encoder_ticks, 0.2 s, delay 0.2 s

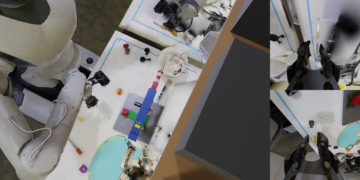R joints 6 -60 -35 -129 -10 35 60, 199 -93 98, 3 1 -100, 93 -36 2, 26. L joints -4 -42 38 -61 158 4 71, 366 447 80, -35 2 -94, 15 99 -3, 28. Camera 508 -254 1199, -13 26 -96, 90 44 0
2119,1364,1648,583,1936,2451,2731,26,2005,1571,2483,1352,3846,2095,2860,28

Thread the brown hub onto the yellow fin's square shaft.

2099,1361,1658,590,1956,2471,2731,27,1986,1533,2561,1375,3817,2113,2845,28
